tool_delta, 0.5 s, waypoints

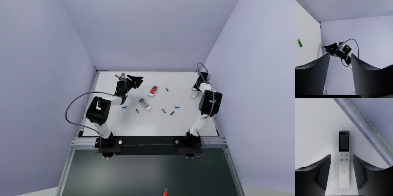R 499 889 654, 45 71 55, 78 0 -63, 45. L -43 716 613, 61 -6 79, 3 -99 -10, 44. Camera 957, 1 85 52, 100 -1 0

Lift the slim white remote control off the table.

R476505533500496500499 L500498500501500500501
